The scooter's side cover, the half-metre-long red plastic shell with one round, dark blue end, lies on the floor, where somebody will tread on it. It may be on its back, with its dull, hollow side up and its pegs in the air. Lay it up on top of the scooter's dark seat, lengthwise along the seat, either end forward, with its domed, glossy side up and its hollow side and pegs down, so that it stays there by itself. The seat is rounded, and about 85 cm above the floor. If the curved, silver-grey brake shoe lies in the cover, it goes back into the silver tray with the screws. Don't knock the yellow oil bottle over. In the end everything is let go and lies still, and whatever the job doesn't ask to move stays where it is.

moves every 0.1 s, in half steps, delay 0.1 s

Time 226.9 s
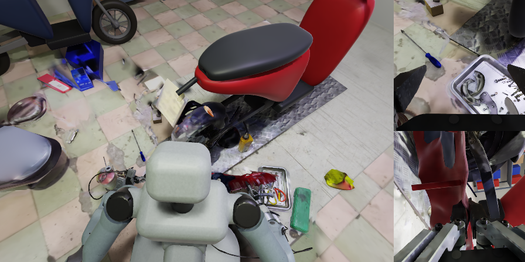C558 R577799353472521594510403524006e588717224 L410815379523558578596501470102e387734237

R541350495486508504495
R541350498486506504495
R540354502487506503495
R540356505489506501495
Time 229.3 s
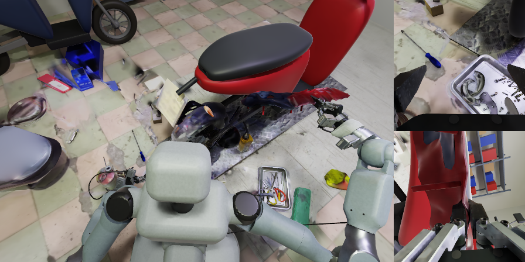C558 R616651398459506591514402513006e619688256 L410815379523558578596501470102e387734237

R512360564526488503495
R504374571523490504495
R478396580517490504495
R458414588515490504495
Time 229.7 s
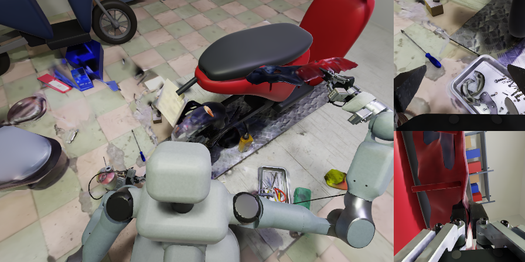C558 R616633412453497588514401504006e627691280 L410815379523558578596501470102e387734237

R445436585510492503495
R443448578507492504495e496468577
R458458551507494504495e495466543
R472468531506496502495
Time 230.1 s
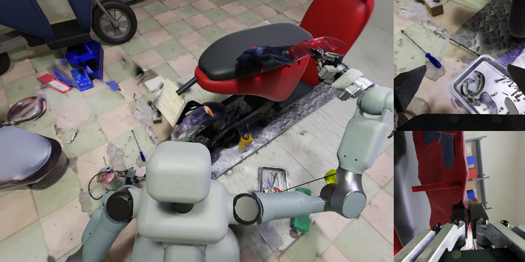C558 R607624429448493585515401501006e627689300 L410815379523558578596501470102e387734237

R488476511
R494478501
R499480494
R497482495
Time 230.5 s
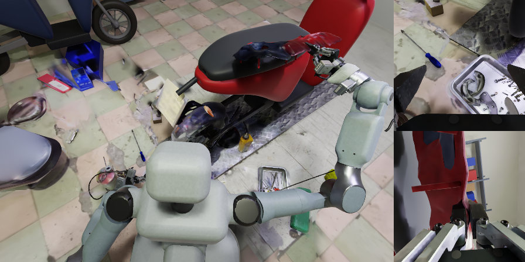C558 R605623432448493585515401501006e627686303 L410815379523558578596501470102e387734237

R497482495
R497482495
R495486496
R497490497
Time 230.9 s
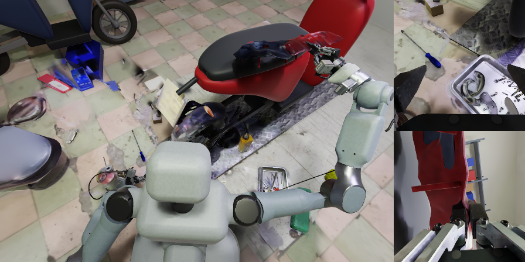C558 R605622432448491585515401500006e627686303 L410815379523558578596501470102e387734237

R497494497
R498496499
hold
hold
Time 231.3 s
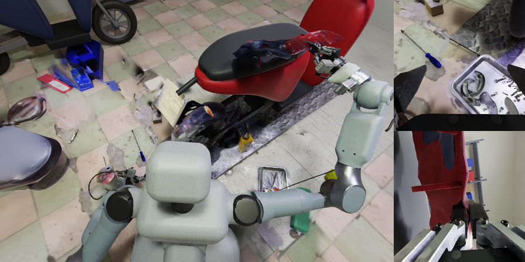C558 R604621432447491584515401499006e626686304 L410815379523558578596501470102e387734237

hold
R493500515
R487502528
R470510561499502502495
R460516589
R447524604496500502495
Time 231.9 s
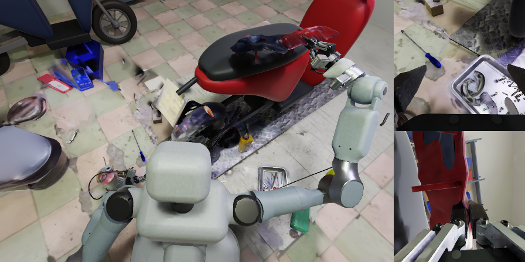C558 R599620442448489585516401498006e625685311 L410815379523558578596501470102e387734237

R447522607
R456522606497502503495
R457520605
R464528587
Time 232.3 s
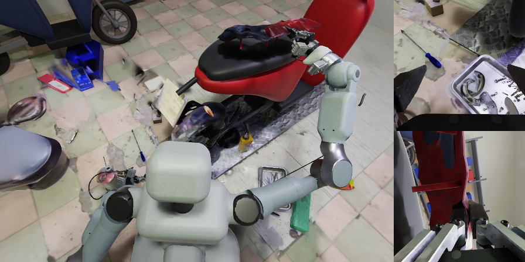C558 R588623463448489585518402498006e620682324 L410815379523558578596501470102e387734237

R471534569497502503495
R484540544e492498516
R490546528e499502504
R494538516
